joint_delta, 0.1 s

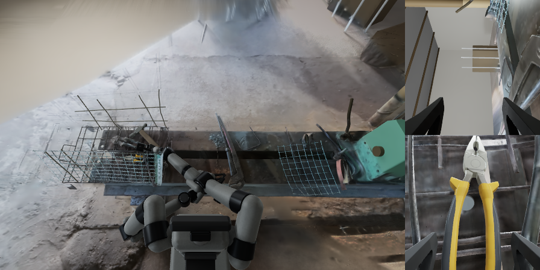R joints -28 -43 -26 -33 -38 25 -45, 478 342 49, 6 70 -72, 100 -8 0, 66. L joints 4 42 -55 -129 -81 -1 3, 319 -124 124, 51 -86 0, -1 -1 -100, 53. Camera -123 4 1231, 54 -1 -84, 0 -100 1

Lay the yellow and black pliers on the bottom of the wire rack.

R479528445473584528507502 L500500500500500500500501
